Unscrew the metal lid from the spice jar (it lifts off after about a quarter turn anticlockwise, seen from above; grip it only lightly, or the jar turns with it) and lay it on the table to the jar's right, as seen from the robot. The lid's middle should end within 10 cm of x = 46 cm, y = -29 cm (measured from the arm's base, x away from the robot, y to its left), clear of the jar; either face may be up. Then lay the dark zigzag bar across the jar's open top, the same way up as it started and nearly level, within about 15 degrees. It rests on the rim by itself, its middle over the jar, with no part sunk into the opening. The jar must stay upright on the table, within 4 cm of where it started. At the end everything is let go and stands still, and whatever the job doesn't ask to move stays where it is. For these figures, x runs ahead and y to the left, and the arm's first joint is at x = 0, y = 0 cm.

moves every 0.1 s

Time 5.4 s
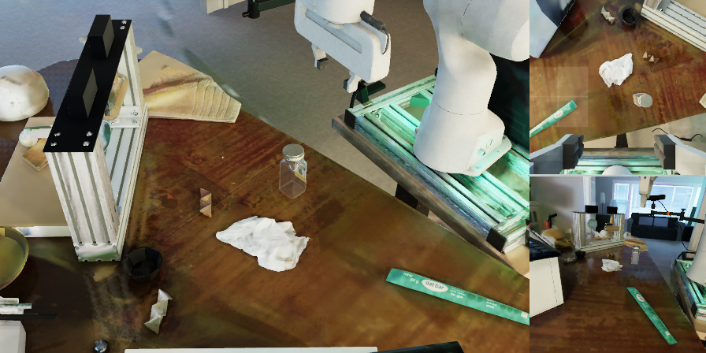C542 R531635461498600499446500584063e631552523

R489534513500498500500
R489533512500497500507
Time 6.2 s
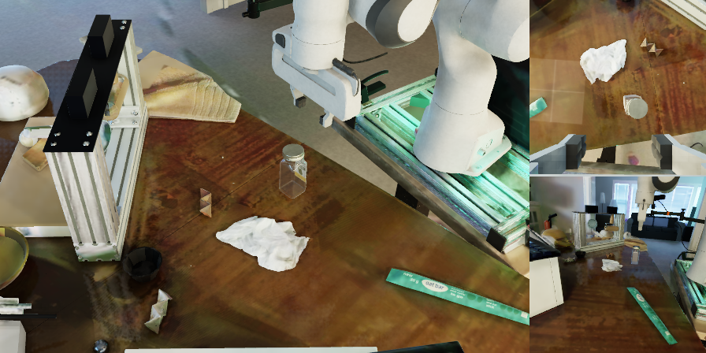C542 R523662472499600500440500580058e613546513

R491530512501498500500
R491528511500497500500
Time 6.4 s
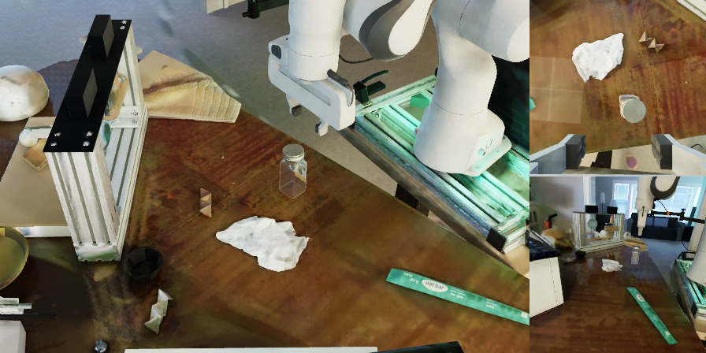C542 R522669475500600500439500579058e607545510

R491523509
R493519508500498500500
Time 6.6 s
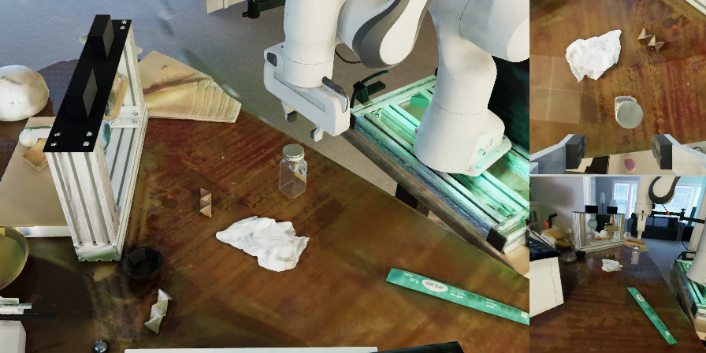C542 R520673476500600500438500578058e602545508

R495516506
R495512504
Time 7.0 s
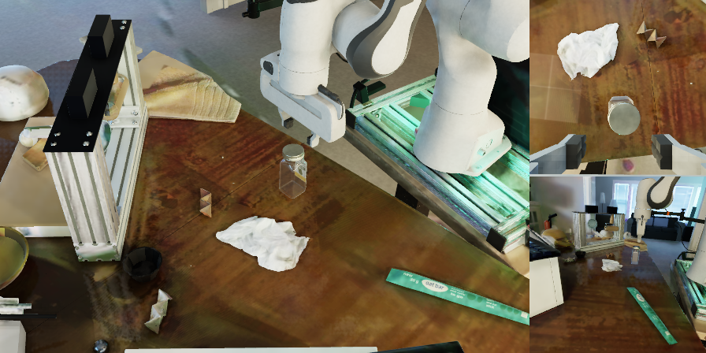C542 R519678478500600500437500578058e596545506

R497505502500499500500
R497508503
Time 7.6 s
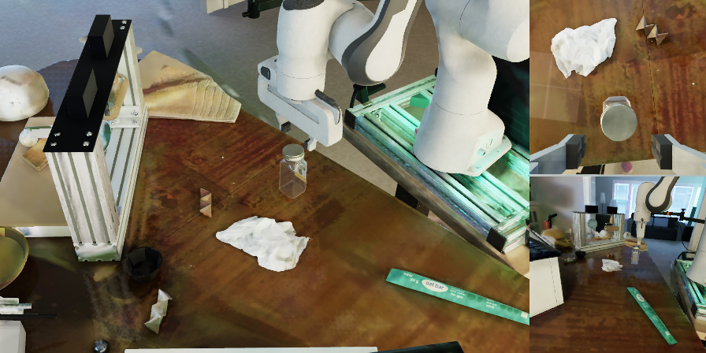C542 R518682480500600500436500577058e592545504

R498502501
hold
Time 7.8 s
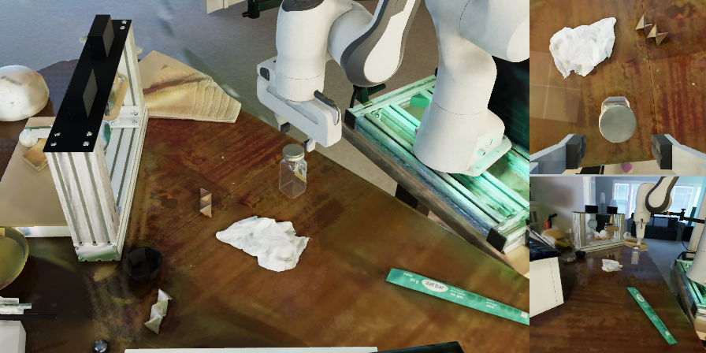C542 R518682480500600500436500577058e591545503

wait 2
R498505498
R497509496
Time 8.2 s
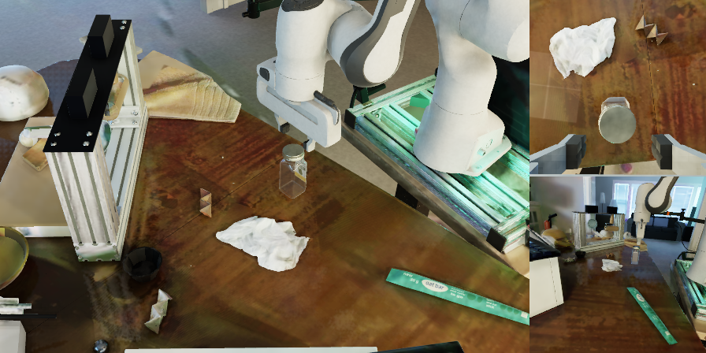C542 R518682480500600500436500577058e591545503

R496512495
R496509496
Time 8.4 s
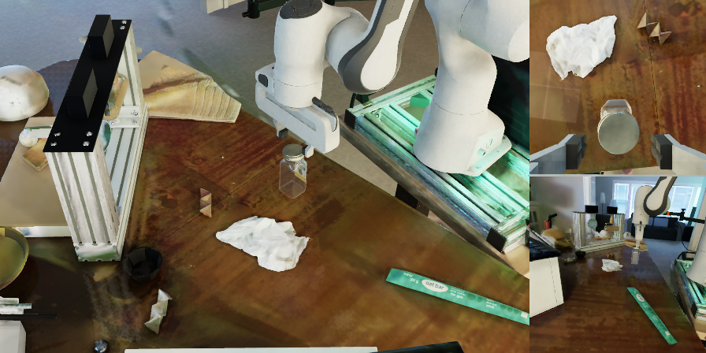C542 R517685479500600500436500577058e587546501

R498507498
R499507499
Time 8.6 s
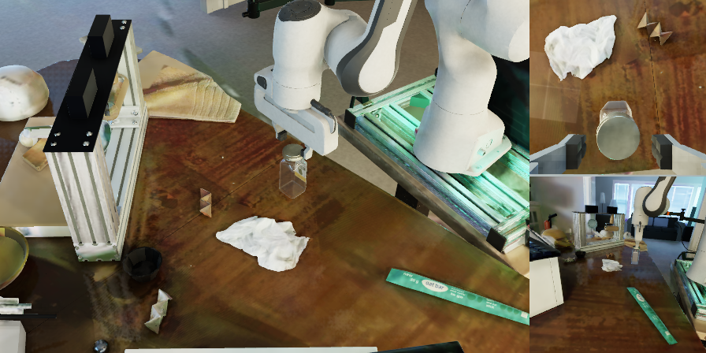C542 R517686479500600500436500577058e585547500

R499508498
R499508498
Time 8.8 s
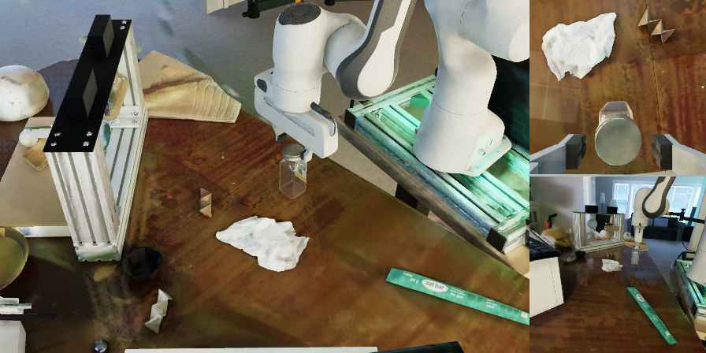C542 R516688478500600500436500577058e584547499

R499505498500499499495
R499503499500499499495
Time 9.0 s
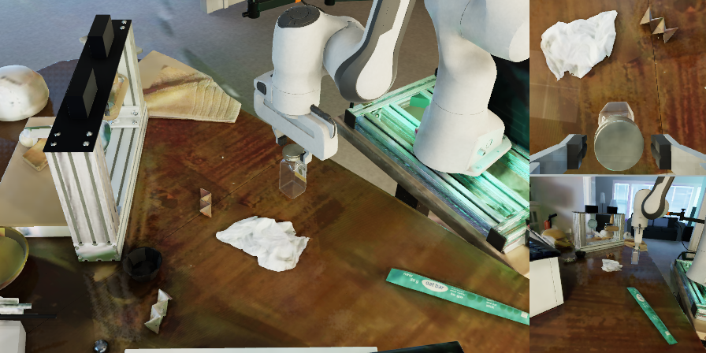C542 R516689478500600500435500576057e583547498

R499500499500500500495
R500500499500500500495
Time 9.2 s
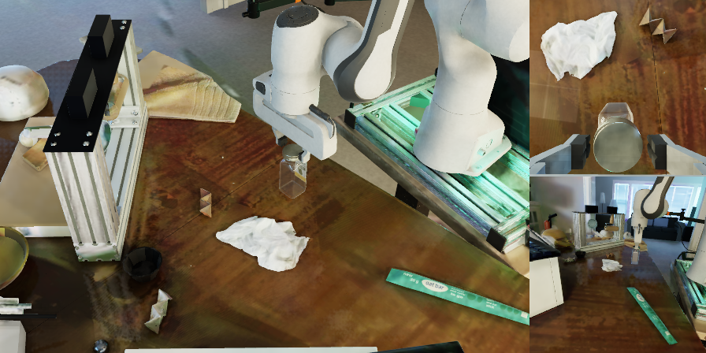C542 R516688478500600500435500576050e583547498

R501501499500500500495
R501501499500500500495
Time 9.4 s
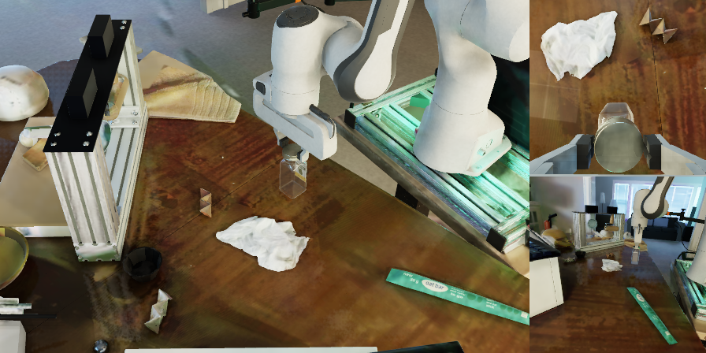C542 R516688478501600500435500576043e583547498

R501501500500500500495
R500500500500500500495
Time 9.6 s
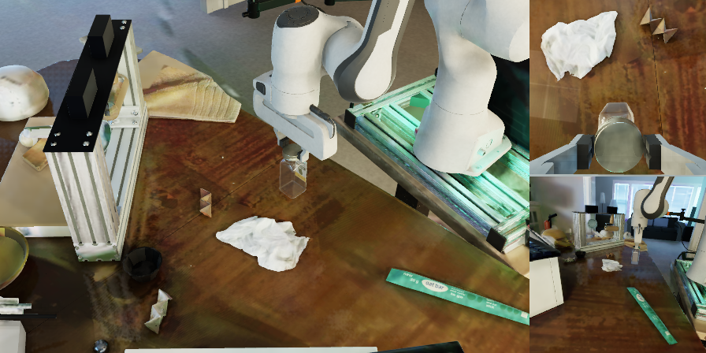C542 R516688478501600500435500576043e583547498

R500500500500500500495
R500500500500500500509
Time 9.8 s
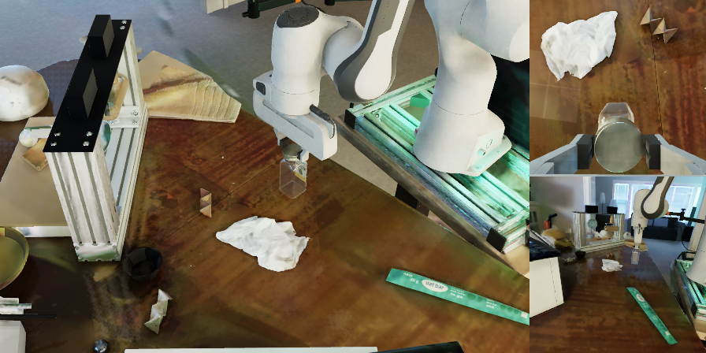C542 R516688478501600500435500576042e583547498

hold
hold
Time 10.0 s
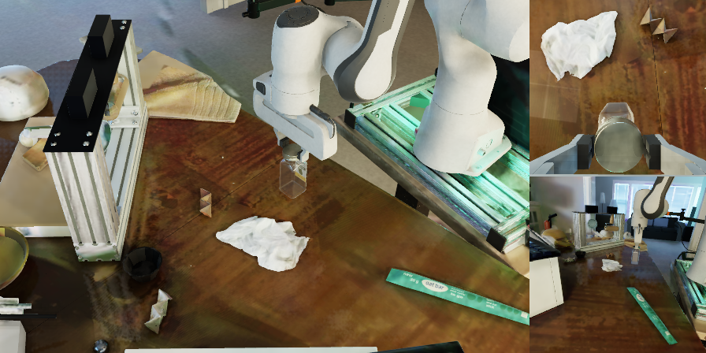C542 R516688478501600500435500576043e583547498

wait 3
R500501500
hold
R500502500
R500502500
R500503500
R500500500
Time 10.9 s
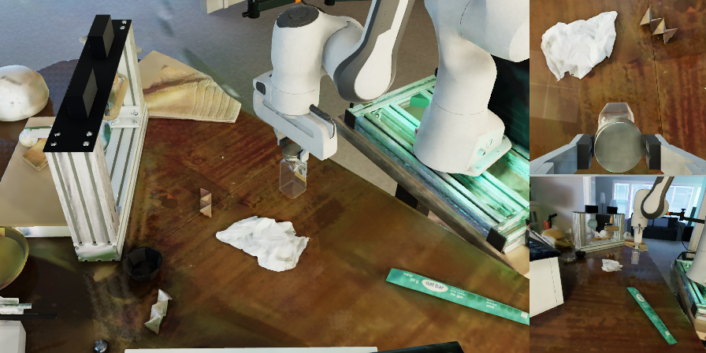C542 R516688478501600500435500576043e583547498

hold
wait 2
R500500500500476500500
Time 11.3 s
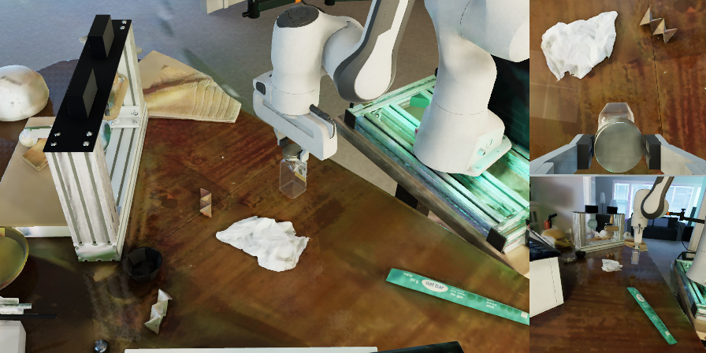C542 R516688478500600500430500571043e583547498

R500500500500452500500
R500500501499446500500
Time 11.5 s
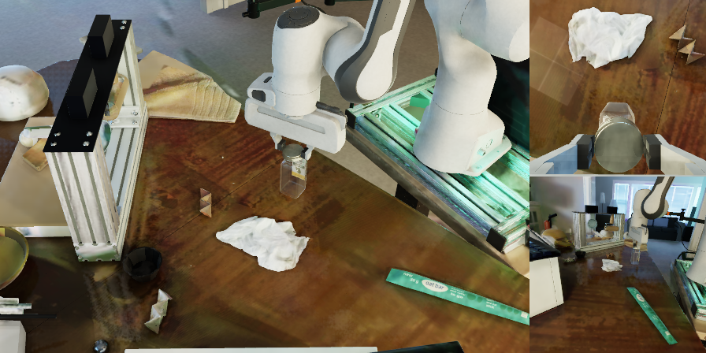C542 R516688478500600500409500541043e583547498

R500500502499445500500
R500500501500443500500
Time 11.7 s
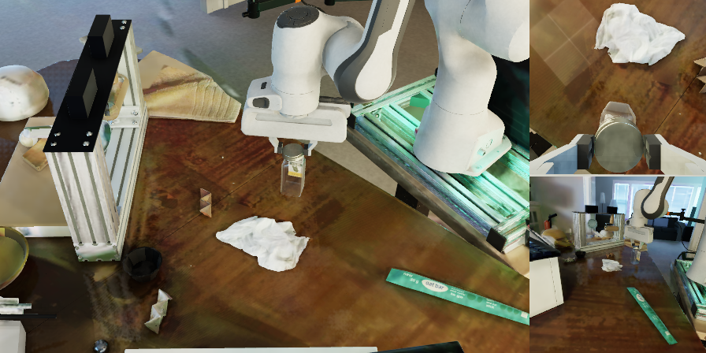C542 R516688478500600500400500503043e583547498

R500500501500441500500
R500500501500441500500
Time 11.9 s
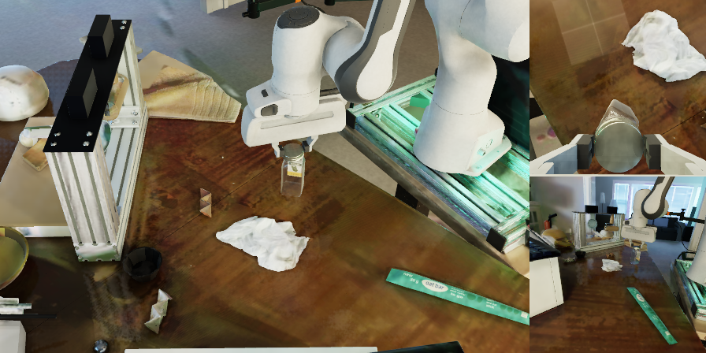C542 R516688478500600501407500464043e583547498

R500500501500440500500
R500500501500439500500
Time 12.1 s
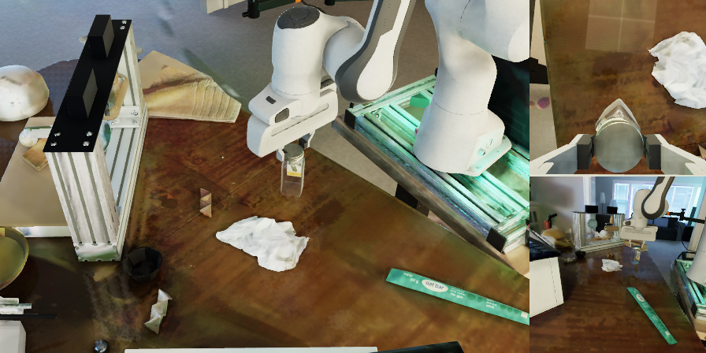C542 R517688478500600501422500438043e583547498

R500500501500438499500
R500500501499437499500
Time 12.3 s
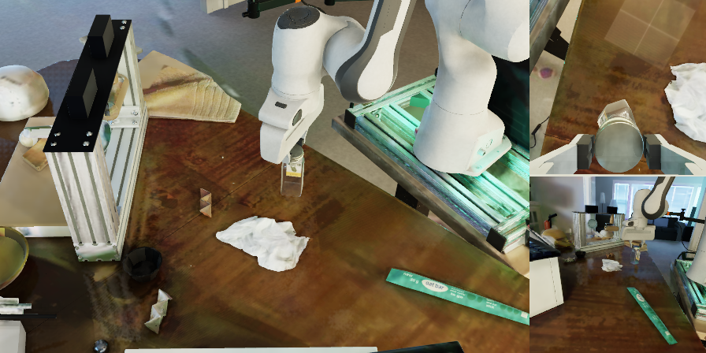C542 R517688478500600501461501408043e583547498

R500500501499436499500
R500494501499458500500
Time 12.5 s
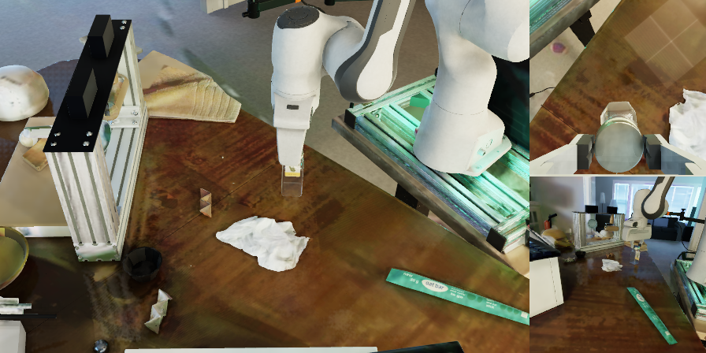C542 R517688478500600500495500400043e583547498

R500488501500479500500
R500480501500496500500
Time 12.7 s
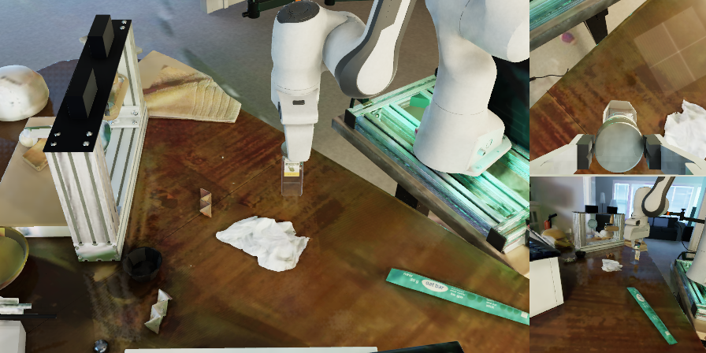C542 R516685478500600500506500400043e586546500

R501477500
R501486500
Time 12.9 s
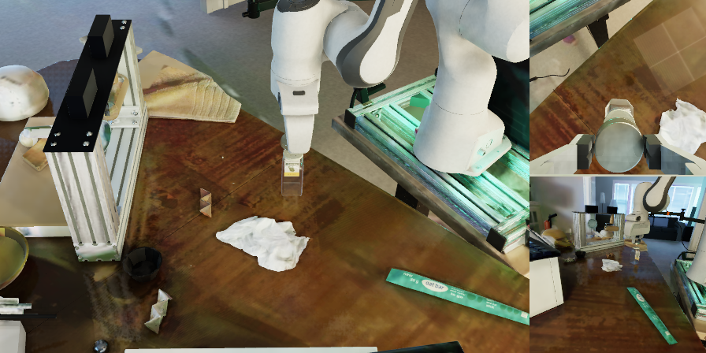C542 R516681478500600500506500400043e590546502

R502497501
R501503501
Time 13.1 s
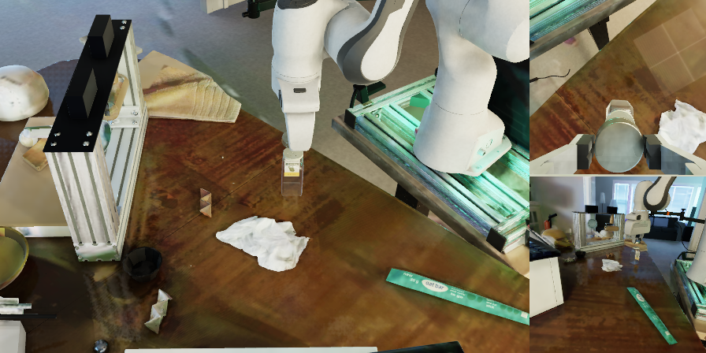C542 R517680478500600500506500400043e592545503

hold
hold
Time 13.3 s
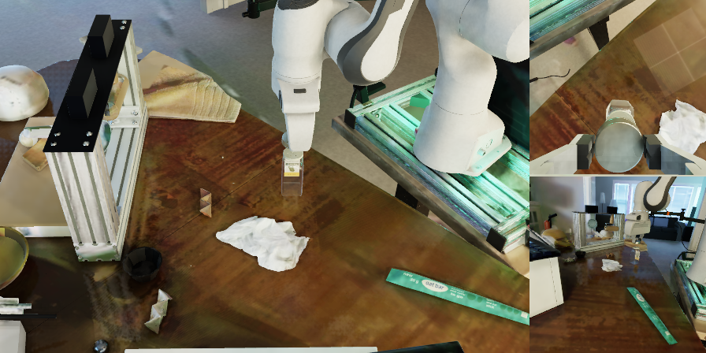C542 R517680478500600500506500400043e591545503

hold
R486501506
R473502513
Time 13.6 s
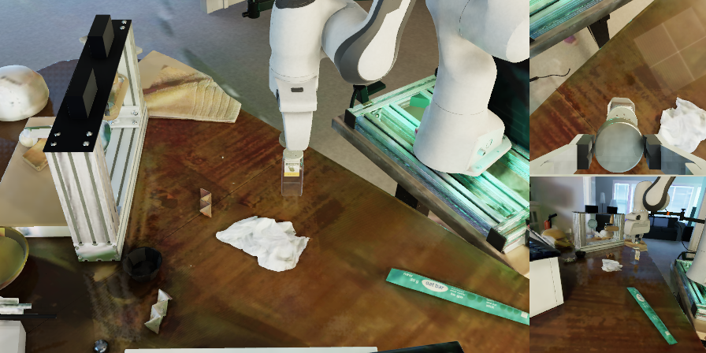C542 R513680480500600500506500400043e590546503

R475502513
R478505511
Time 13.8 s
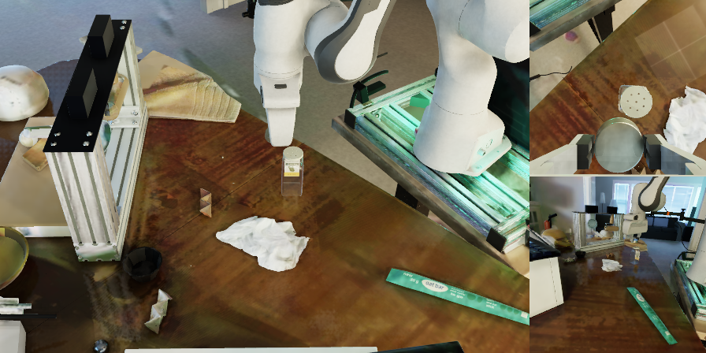C542 R508681483500600500506500400043e585547501

R476506510500501500500
R467509516
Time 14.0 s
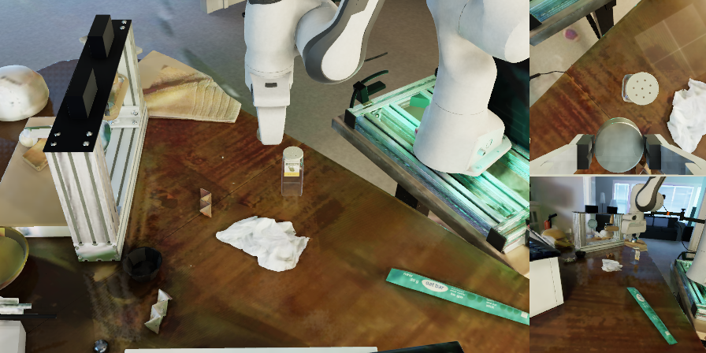C542 R504681484500600500505500400043e583547500

R478507511
R482509507
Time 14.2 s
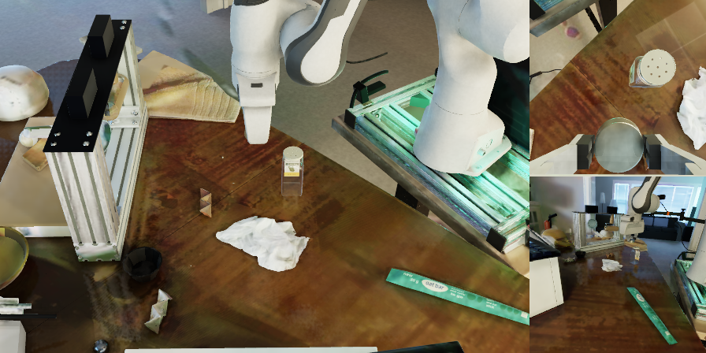C542 R498684488500600501505501400043e576549498

R479512509
R469518515
